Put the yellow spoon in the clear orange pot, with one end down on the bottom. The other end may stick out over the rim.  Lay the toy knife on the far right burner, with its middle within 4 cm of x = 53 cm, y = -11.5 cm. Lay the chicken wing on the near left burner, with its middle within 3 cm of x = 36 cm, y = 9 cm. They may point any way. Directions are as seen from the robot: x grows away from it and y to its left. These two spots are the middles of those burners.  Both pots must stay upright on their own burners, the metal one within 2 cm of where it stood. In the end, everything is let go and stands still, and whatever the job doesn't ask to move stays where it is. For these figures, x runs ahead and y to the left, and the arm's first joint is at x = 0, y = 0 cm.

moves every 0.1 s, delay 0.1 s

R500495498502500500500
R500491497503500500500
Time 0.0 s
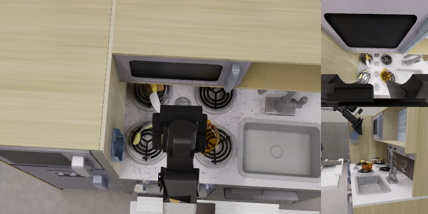C575 R510798320501567574600500499074

R498505502506497500500
R495522507507495500500
R494536503502494501500
R492553498496493501494
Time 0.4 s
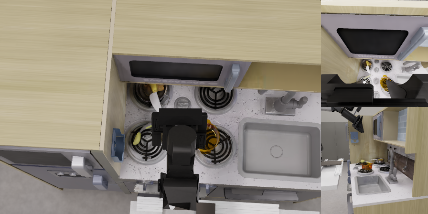C575 R510795324500556583600499501074

R492553501497492501494
R492554501498492501500
R492556500497492502500
R492560501498492502491
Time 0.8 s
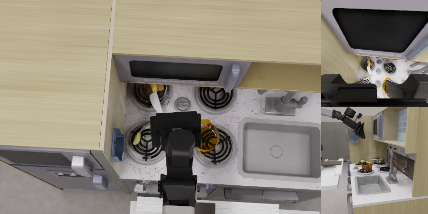C575 R507806327494552585600498508068

R491564502498491502491
R491570500497491501500
R494559495494493501500
R493557496494493501494
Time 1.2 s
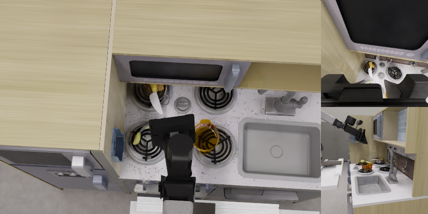C575 R505818331487545588599498515059

R492554502497493501495
R489562503497492502500
R491559494492494502500
R491555499492494501495
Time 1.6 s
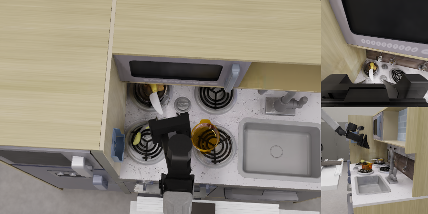C575 R503828336482540590598497521052

R491544508496495501495
R490542511496495500500
R491540508495496500500
R491531506496496500500
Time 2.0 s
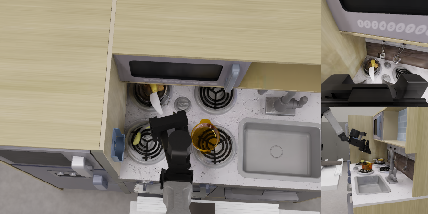C575 R502839340479540589597497524048

R491525505496496501500
R491522502496497501500
R492521501496497501500
R492520500496497501500
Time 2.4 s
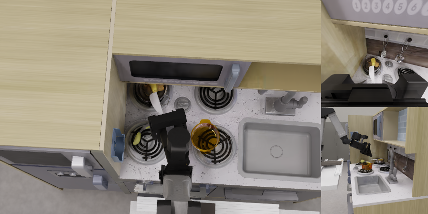C575 R501845342478541588597497526048

R492520499495497501500
R492519499496497501500
R492519499496497501500
R492518498496498501500
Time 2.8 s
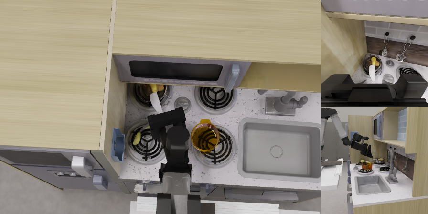C575 R501847343477542588596497526048

R493516497496498501500
R493513497497498501500
R495512497497498501500
R495512497496498501500
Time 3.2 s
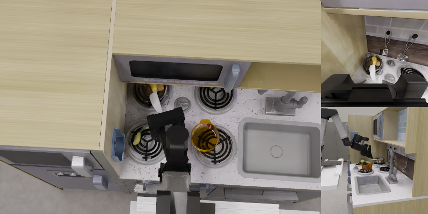C575 R500849343477543588596497527048

R495512497496498501500
R495510497497498501500
R496507497
R498504498
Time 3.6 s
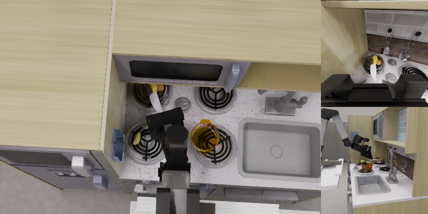C575 R499851343476544586596498528048

R499502498
R500502499
R500502499
R500502499
hold
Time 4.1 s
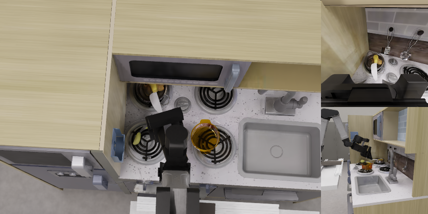C575 R499851343475544586596499529048

hold
R497505507498501499495
R495509516496501498495
R494507523497502498493
R497502526500502498500
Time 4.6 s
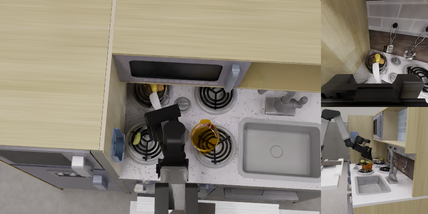C575 R496854345473548583595500531040

R501498519502503498500
R504498510501503498500
R505499504501503499500
R504498504501503499500
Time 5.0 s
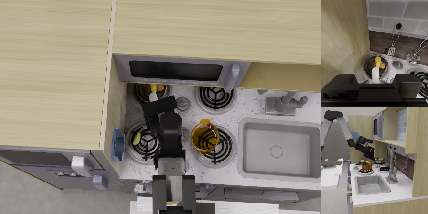C575 R495855349473549583595499531036

R504498504501503499500
R504498504501503499500
R503498503501502499495
R502498502501501500495
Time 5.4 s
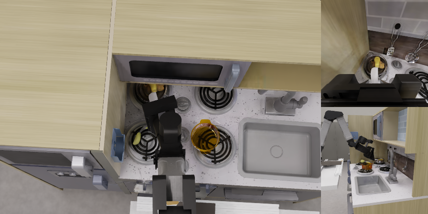C575 R496855350475549584595499530036

R501499501501501500490
R500499501501500500490
R500500500500500500490
R500500500500500500490
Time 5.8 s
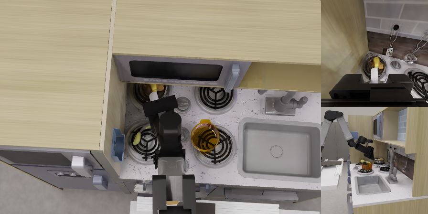C575 R496854350476548584596498529020

R500500500500500500495
R500500500500500500491
R500500500500500500495
R500500500500500500495
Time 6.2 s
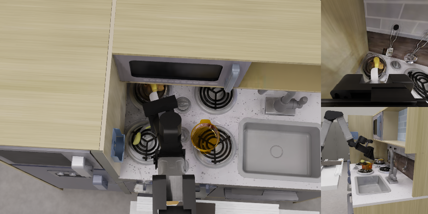C575 R496854350476548584596498529018

R501493502501500500495
R503487503503501500505
R503488500504500501500
R502490496505500502500
R502492492505500503500
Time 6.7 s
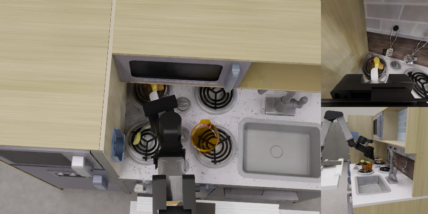C575 R496853351476546585596497528018

R502499486502500503500
R501498484504499503500
R501492486508499503500
R502494488505499502500
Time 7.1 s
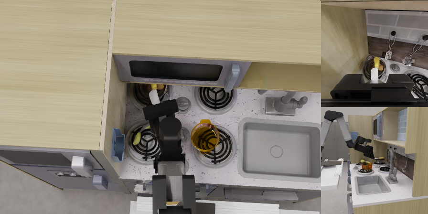C575 R496851351476538589596497528018

R502500488
R503500490
R503499491
R503499491
R503499491
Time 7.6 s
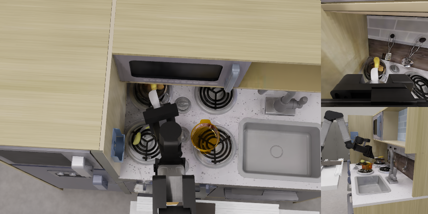C575 R496850350475536590596496528018

R503496494
R502493498
R501493500
R500497499
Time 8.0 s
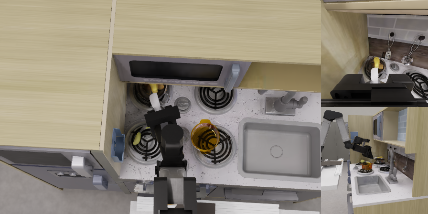C575 R496850348474536590596497528018

hold
hold
hold
hold
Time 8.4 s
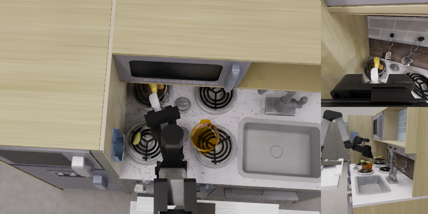C575 R496850348474536590596498529018

R516501498498504500500
R531501495497507500500
R528499496497507500500
R529495502499508500500
R530492507499509500500
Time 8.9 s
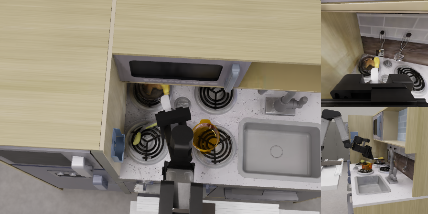C575 R505850346480539590598499522018

R539489510500513499500
R530486513502510499500
R526488516502510498500
R527496516500511499500
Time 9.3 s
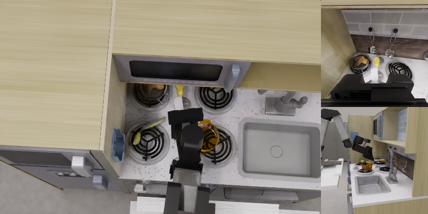C575 R514851345489543590599500512018

R531503514498513499500
R534508513496514499500
R538515515494516499500
R540519516493516499500
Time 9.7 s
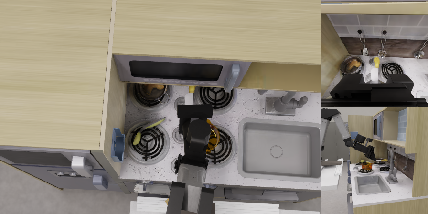C575 R522850348498545590600500502018

R539518516494516499500
R527513512496512499500
R522513512496509499500
R519515512496508499500
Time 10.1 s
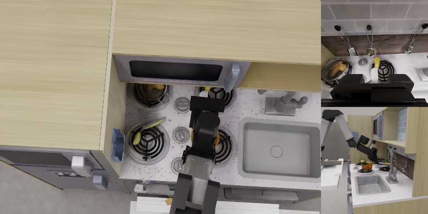C575 R531853350509549587599500490018

R520516512496507499500
R518515510496507499500
R516514509496506499500
R513512509497505499500
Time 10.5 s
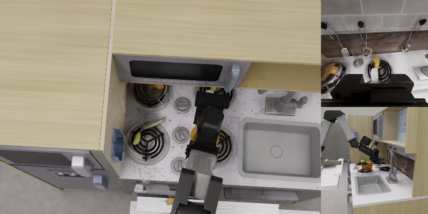C575 R535856352513552584599500485018

R514508510498505499500
R515504511498505499500
R513504510498504499500
R510505509499504499500
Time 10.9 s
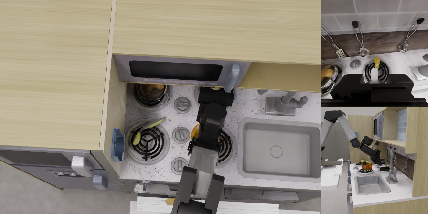C575 R538855354516554583598499481018

R507508506499503499500
R505510505498502499500
R505510505498502499519
R505510505498502499519
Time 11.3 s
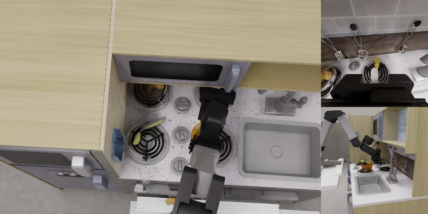C575 R539855355517553583598499480021

R504509503498502500512
R502505502
R501501502
hold
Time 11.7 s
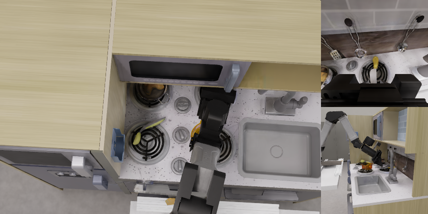C575 R540857355518555582598499479035

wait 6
R498488501503499499500
R497476502506499498500
R492472495510499499500
R488469487513500499500
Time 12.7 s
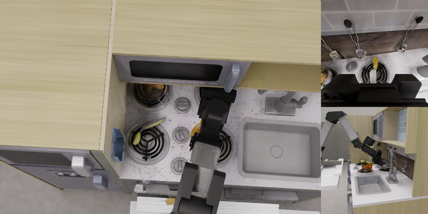C575 R540857356519555582598499478035

R480469474510501501500
R475473467506503503500
R473474467505503504500
R466471476501507506500
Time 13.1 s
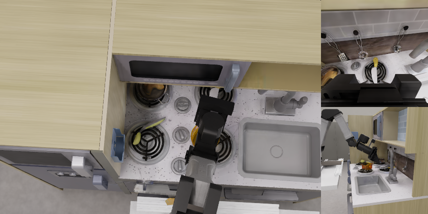C575 R537850349521547586597502475035

R463471482495511508500
R462476487494515511500
R467475496497518512500
R477479502501519510500
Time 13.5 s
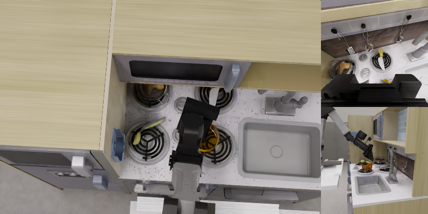C575 R525848341522559578595505469035

R483484503502517508500
R485490502502515507500
R485495501500514507500
R478495500499516510500
